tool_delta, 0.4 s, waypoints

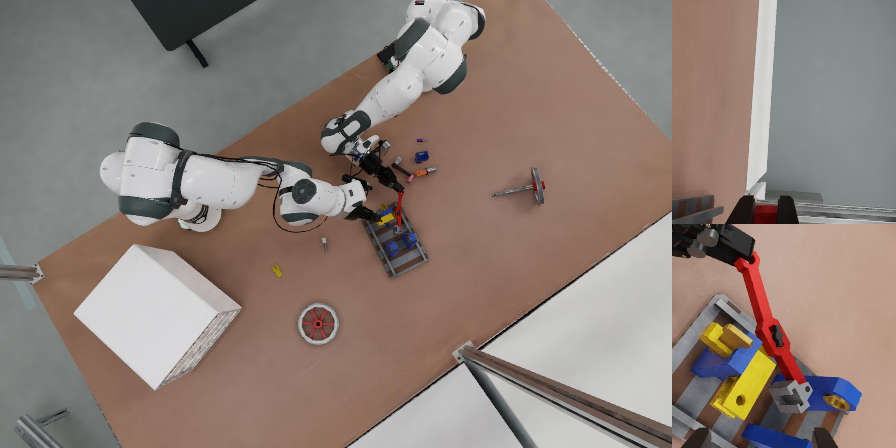R 108 1235 258, 57 82 0, 74 -52 -43, 53. L 224 1359 383, 73 3 -68, 6 -100 1, 14. Camera 1466, -1 98 18, 100 1 0

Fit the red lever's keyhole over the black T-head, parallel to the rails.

R500500500500500500499 L486500486500521502486
